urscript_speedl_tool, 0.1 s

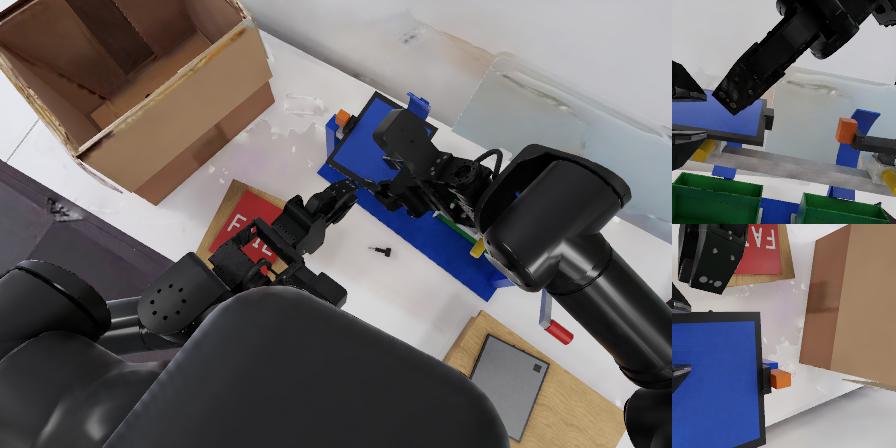R 75 658 214, -45 80 39, 62 -3 79, 39. L 19 672 187, 70 31 64, -6 92 -38, 23. Camera 966, 0 98 20, 100 0 0

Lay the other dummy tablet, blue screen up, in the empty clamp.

speedl(in_tool([-0.050, -0.025, -0.032, 0.03, -0.03, -0.01]), a=5) # right
rq_move(159) # right
speedl(in_tool([0.005, -0.030, 0.000, -0.06, 0.05, -0.05]), a=5) # left
rq_move(199) # left
